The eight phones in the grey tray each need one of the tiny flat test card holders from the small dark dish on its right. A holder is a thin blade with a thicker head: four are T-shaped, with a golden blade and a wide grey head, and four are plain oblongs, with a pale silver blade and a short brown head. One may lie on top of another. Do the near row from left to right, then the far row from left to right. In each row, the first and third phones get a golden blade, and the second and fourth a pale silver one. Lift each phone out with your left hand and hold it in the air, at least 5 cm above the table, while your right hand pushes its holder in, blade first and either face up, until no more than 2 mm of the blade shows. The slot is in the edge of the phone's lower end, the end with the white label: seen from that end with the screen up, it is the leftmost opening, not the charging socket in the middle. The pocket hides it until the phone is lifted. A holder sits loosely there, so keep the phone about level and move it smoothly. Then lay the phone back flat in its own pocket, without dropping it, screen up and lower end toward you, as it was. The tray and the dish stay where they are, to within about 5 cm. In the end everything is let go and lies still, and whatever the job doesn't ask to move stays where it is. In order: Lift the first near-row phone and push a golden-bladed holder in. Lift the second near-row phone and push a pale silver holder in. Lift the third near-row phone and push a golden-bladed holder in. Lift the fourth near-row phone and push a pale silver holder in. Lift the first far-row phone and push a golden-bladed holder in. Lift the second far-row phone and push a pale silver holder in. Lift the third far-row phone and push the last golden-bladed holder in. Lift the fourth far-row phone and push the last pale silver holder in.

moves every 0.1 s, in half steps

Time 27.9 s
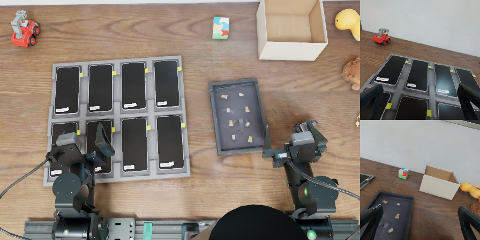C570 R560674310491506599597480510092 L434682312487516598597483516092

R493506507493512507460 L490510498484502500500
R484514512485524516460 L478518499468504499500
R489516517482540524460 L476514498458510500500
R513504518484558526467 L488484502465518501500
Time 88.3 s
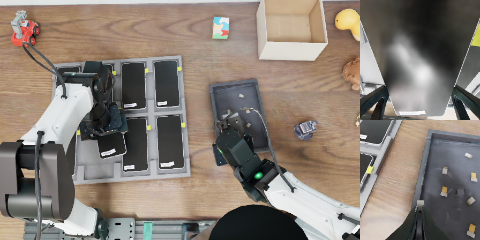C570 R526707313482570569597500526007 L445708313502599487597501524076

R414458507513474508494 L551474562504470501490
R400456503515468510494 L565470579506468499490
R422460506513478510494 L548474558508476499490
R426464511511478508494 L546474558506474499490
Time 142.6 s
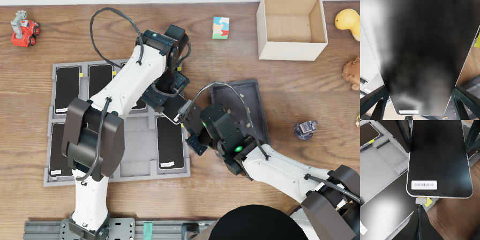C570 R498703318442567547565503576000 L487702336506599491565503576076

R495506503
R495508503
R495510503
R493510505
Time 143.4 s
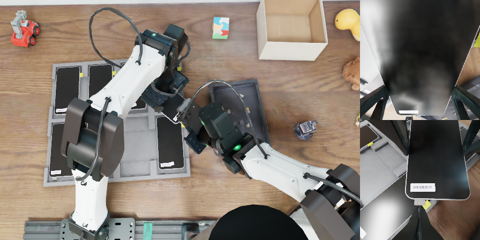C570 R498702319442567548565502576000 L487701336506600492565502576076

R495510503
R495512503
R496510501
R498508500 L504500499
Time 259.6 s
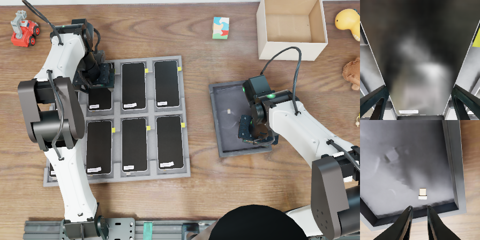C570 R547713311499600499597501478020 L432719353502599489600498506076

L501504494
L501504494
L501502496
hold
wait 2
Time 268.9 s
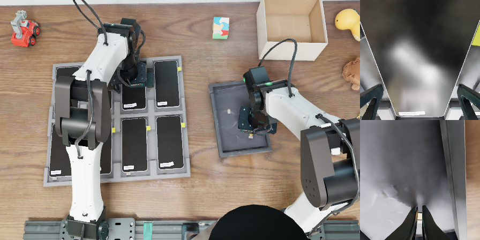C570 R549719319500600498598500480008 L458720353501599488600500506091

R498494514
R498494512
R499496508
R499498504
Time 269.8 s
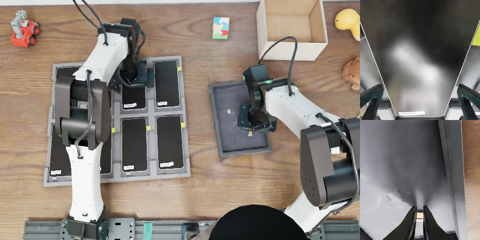C570 R548718321500600499598500480010 L458720353501599488600500506091

R500500500500500500510
hold
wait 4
R500488500
R500478500
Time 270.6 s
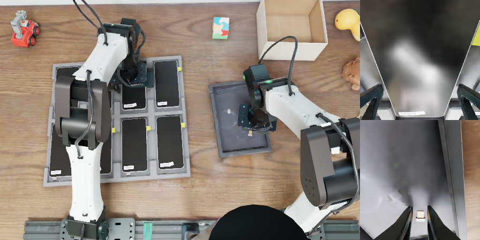C570 R548718321500600499598500480019 L458720353501599488600500506091

R498472498512502498500
R499472494527502494500
R498472484538504492500
R499478469540504488500
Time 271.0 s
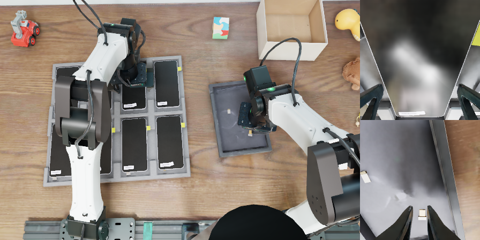C570 R548714323501599513598502478019 L458720353501599488600500506091

R499490464539504486500
R504498462539506484500
R507500465539506484500
R509502465539508484500
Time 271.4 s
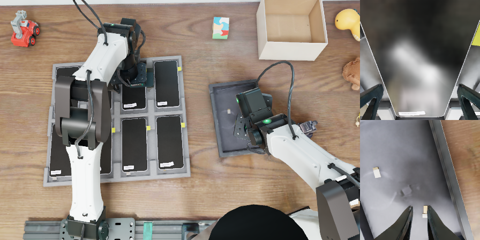C570 R546713321507591540597503477019 L458720353501599488600500506091

R511504465541508482500
R513504466541510482500
R518504464541510482500
R519504467541512482500
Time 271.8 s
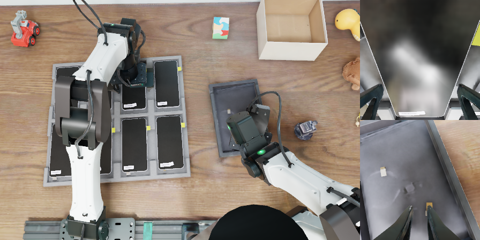C570 R544713319512578561597503476019 L458720353501599488600500506091

R523504471527510484500
R526504478514508488500
R521500485507506493500
R513500484503502494500
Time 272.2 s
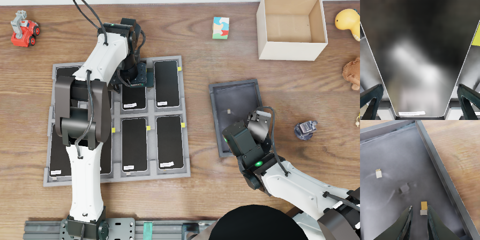C570 R546713318518572567596501473019 L458720353501599488600500506091

R511502483
R509504483
R508506485
R503506490
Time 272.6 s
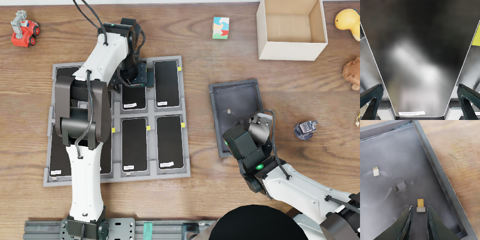C570 R547713316519571568596500473019 L458720353501599488600500506091

R503502494
hold
hold
hold
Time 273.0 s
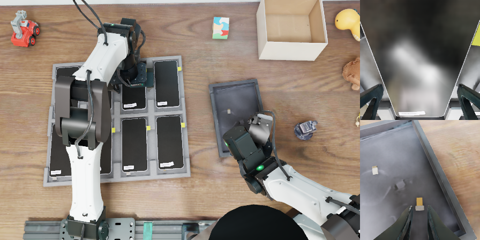C570 R547713316519571568596500473019 L458720353501599488600500506091

hold
R500508502500496500500
R499514504500492500500
R499518506500488500500
R497522504496486497500
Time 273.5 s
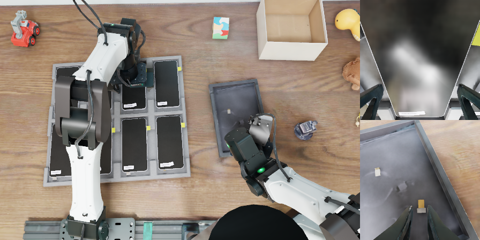C570 R547714316517569570597502475019 L458720353501599488600500506091

R500526500492484497500
R498522500492488497500
R498516500492490499500
R496512499494494499500
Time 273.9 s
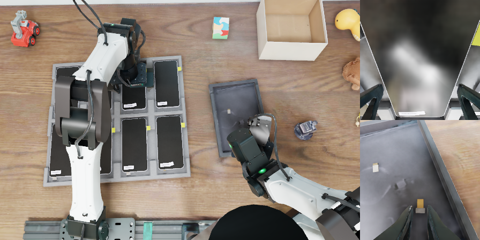C570 R547716316515570570598500479019 L458720353501599488600500506091

R496510501496494501500
R496510501496496501500
R498510500496496501500
R498508500
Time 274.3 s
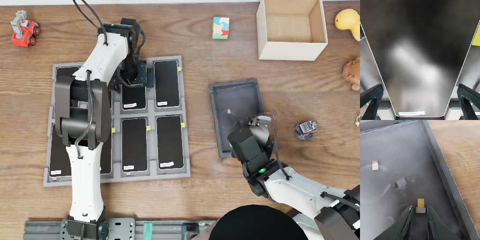C570 R547716316514571569598500480019 L458720353501599488600500506091

R498504502
hold
hold
hold
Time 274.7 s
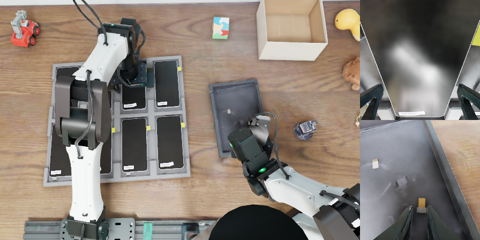C570 R547717316513571569598500481019 L458720353501599488600500506091

hold
R502502500
R502506500
R504510499
R505512495
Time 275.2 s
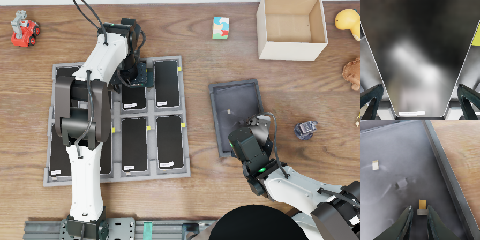C570 R547718317513571570598501481019 L458720353501599488600500506091

R505508495
R503504496
R502502498
R502502498
R502504498
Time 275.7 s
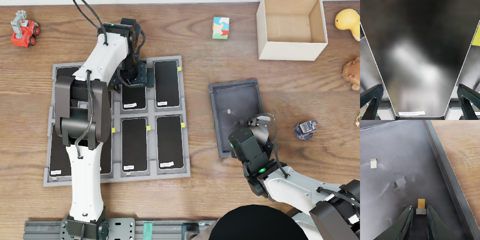C570 R547718317513571569598501481019 L458720353501599488600500506091

R502502498
R501502496
R501502496
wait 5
R502502498498500498481 L498500502500500500469
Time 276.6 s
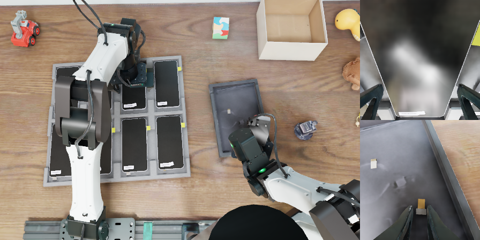C570 R547718317513571569598501481015 L458720353501599488600500506083

R502502498498500498481 L500500502500500500469
R502502498498500498490 L500500502502500500485
R502502498500502498490 L500500502502500500485
R502500498500502498490 L498500500500500500485
R504502499 L500500500
hold
R505480507 L500480500
R506458511 L500462500
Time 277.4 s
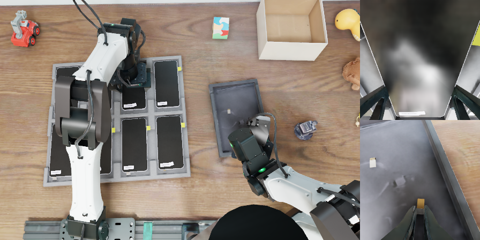C570 R548718315514572567598498481011 L458720353501599487600500506076

R481428519504484501490 L504438501502486500490
R450400533515468508490 L510416503504470499490
R413400541522458515490 L523412510512462498490
R392416534522454515490 L532412505516458500490
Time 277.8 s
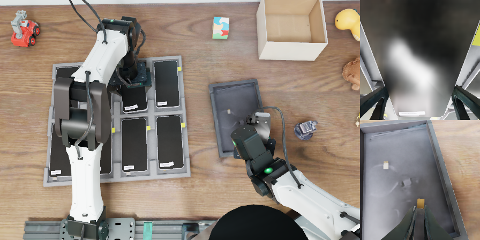C570 R545710315508572569600497491011 L459714349502598483598502518076

R396444519514456512490 L532420503516462500490
R393448512514458512490 L540432490512462500490
R385444513516456515490 L542446478506462499490
R388444515516460515490 L539458471504464499490
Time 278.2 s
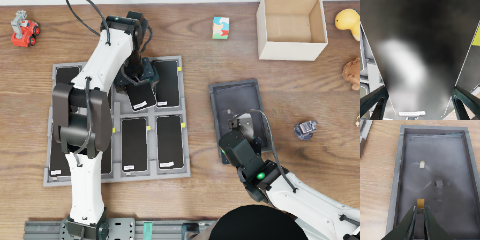C570 R532708314494570571599497512011 L465708348503599487594502535076

R389448511514460514490 L543462470504462499490
R386450507514458514490 L547462473504460499490
R390450507514460514490 L544464478507462497490
R387450511512458514490 L547466481507462497490
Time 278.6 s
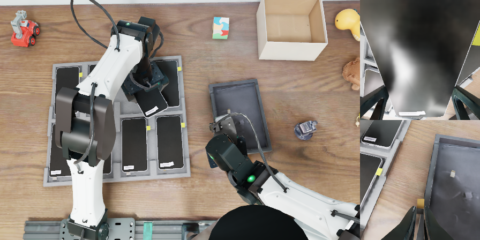C570 R520706312480568571596498529011 L472706342504599486587503550076

R388450515512458512490 L545468483507462497490
R392450516512460514490 L543472486506464499490
R413452513510468514490 L532474491507472497490
R423456517508472513490 L525474494507476497490
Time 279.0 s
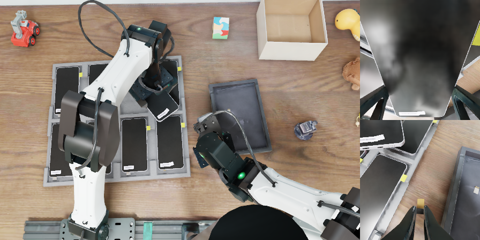C570 R510705313470567568591498542011 L478705339505599487578504562076

R426456521510474514490 L521474495507478497490
R426454523510474514490 L521474497507482497490
R434456520510476514490 L521474497507484497490
R438454521510480514490 L518474499507488497490
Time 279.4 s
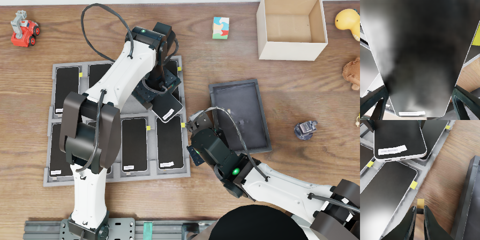C570 R505705314464566566587498549011 L481705338506599488573504568076

R444456520508482513490 L514474500507490497490
R448454520508486513490 L510474502509494497490
R448454522508488515490 L506474503509496497490
R446454524508490515490 L504474503507498497490
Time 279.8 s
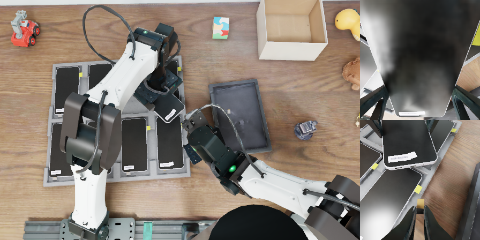C570 R502705315462566565585498552011 L482705338506599488571504571076

R448456522508490515490 L504474503507498497490
R455454519508492513490 L503474505507500497490
R459454516508492513490 L504478503507500497490
R461454516508492513490 L504486503
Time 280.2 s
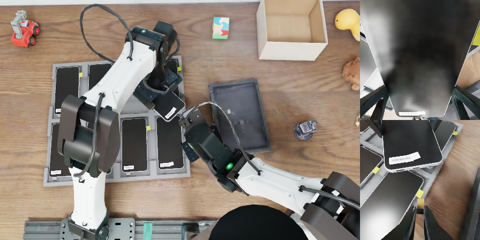C570 R501704316462566565585498552011 L482703338507599491570502571076

R463458515508492513490 L502494500
R464460513508492513490
R470468510506492511490
R481480503503494507490
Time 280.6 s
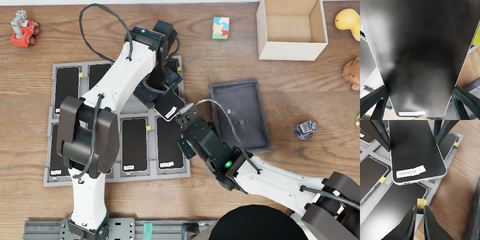C570 R498701318458563566584500554011 L482702338508599492570501571076

R488488500501496504490
R494492501
R496494501
R498496500
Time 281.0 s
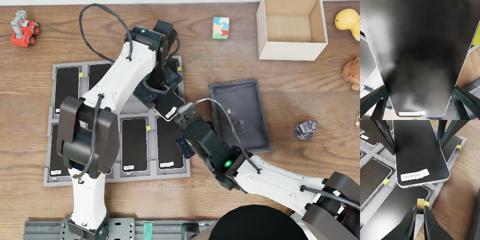C570 R497700318457562565584501555011 L482702338508599492570501571076

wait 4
L509504497
L513504494500502502490
L513504494
L513504494
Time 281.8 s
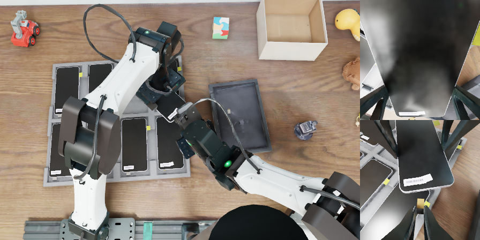C570 R497700318456562565584501555011 L485702337508599491572501570076

L511506496498500502490
L509506495
L509506497
L509506497
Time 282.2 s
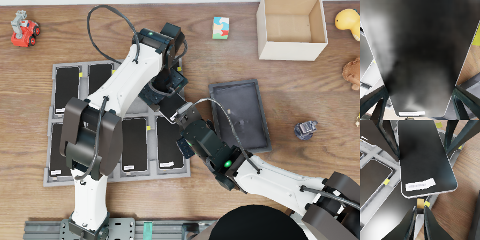C570 R497700318456562565584501555011 L486702337507599491572501570076

L509506497500502502490
L509506497
L507506497
L507506497
L507506497
L507506497
L507506497
L506506499
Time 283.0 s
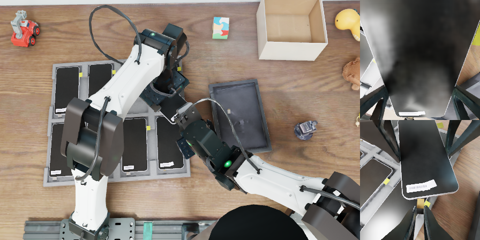C570 R497700318456562565584501555011 L487702336506599492572501569076

L504506499
L504506499
L504506499
L504506499
L504506499
L504506499
L504504499
L504504499
L504504499
L504504501
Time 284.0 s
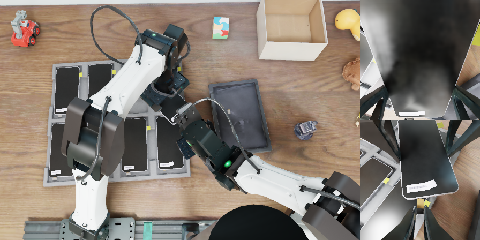C570 R497700318457562565584501555011 L487702336506599491572502569076

hold
R500496502
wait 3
L500498502500494498490
L497498504498484500490
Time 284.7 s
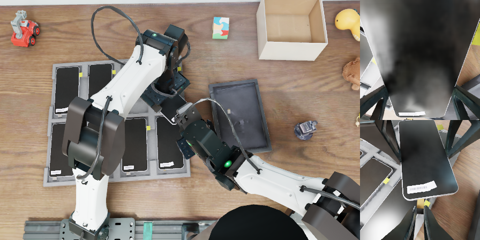C570 R497700318457562565584501555011 L487702336506599491572502570076

L493498503498476500490
L491500507498470500490
R496498499 L489500504498468502490
R494498497 L489500504496466501490
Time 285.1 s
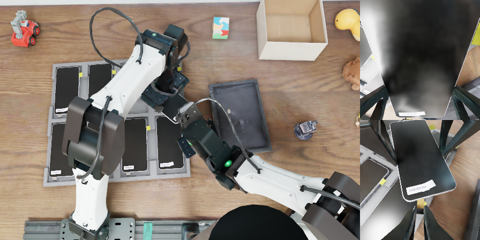C570 R498700319458562567585500553011 L487702336506599491565503576076

R493500495 L491500503498474502490
R493500495 L495500503500482500490
R493500495 L500500502500496500490
R493500495 L502500500500506498490
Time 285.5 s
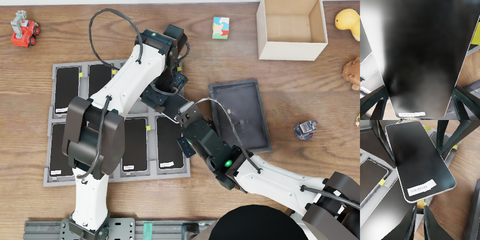C570 R498700319459562567585500553011 L487702336506599490559504580076

R493500495 L502500500500506498490
R493500495
R495500495
R496500497
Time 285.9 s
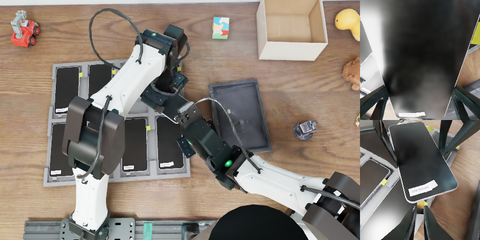C570 R497700319457562566584500554011 L487703336506599490561504579076

R496500497
hold
hold
hold
R500500500498486502490
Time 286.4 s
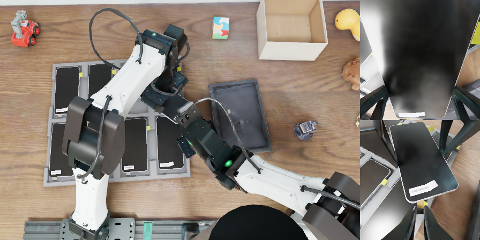C570 R497700319457562566584501554011 L487703336506599490562504579076

R502498502495472503490
R501500504495464503490
R500500502498462500490
R499500504499464494490
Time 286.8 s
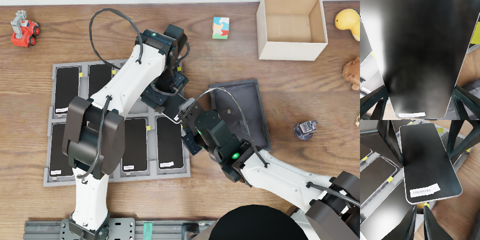C570 R498699319446563556575505566011 L487703336507599490562504579076

R497502506497464491490 L500500502
R495500509497466491490
R492500511499470494490 L495500503
R488502512501478496490 L493500505
